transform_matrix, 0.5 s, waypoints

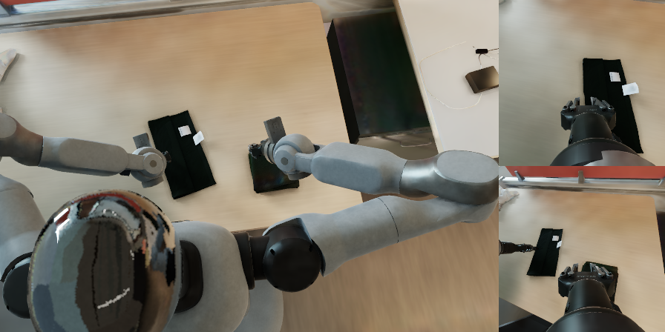R 361 -212 153, 45 23 -87, 27 -96 -11, 37. L 400 119 21, 39 8 -92, 22 -98 1, 36. Camera -25 -144 1197, 29 -4 -96, -13 -99 0
right matrix: 0.853 0.272 0.446 0.361 0.187 -0.956 0.226 -0.212 0.488 -0.109 -0.866 0.153; gripper: 0.037
left matrix: 0.896 0.219 0.386 0.400 0.203 -0.976 0.082 0.119 0.394 0.005 -0.919 0.021; gripper: 0.036

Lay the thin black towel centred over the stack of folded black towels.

right gripper: 0.036
left matrix: 0.896 0.226 0.383 0.402 0.210 -0.974 0.084 0.121 0.392 0.005 -0.920 0.017; gripper: 0.000
